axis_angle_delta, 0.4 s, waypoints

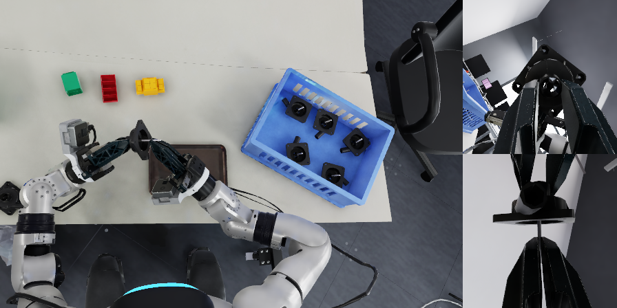R 296 4 201, 62 70 36, -71 31 63, 2. L 305 54 187, 31 -77 55, -45 39 80, 17. Camera 141 3 860, 20 -19 -96, -6 -98 18

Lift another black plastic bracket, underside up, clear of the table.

right position: 0.0 0.1 0.0; rotation: -0.27 -0.03 0.96 0.3; gripper: 1.4
left position: 0.0 0.0 0.0; rotation: -0.02 0.60 -0.80 0.1; gripper: 0.0
